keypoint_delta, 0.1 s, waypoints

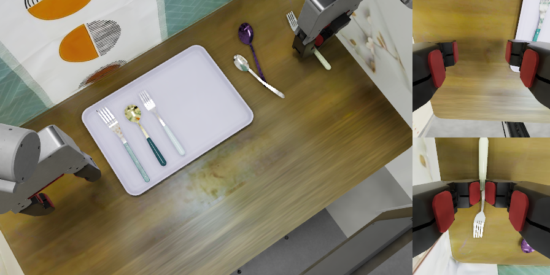R 290 1024 519, 0 100 1, -81 0 -58, 7. L -310 924 116, 0 100 0, 83 0 56, 106. Camera 1032, 0 97 25, 100 0 0

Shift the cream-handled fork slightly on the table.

R500502500504500503496500497 L500500500504500502496500498
